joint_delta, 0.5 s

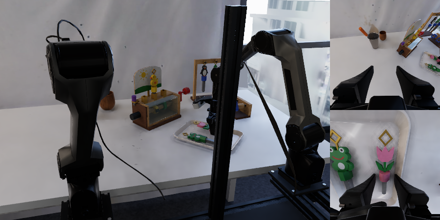R joints 10 114 -67 2 46 -31, 341 -185 20, 2 0 -100, 72 -69 1, 47. L joints 9 58 -39 -40 34 48, 298 285 238, 75 -16 -65, -20 -98 1, 60. Camera -578 232 528, 90 -20 -40, -22 -98 0

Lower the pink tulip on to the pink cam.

R500502502507494500456 L500500500500500500501
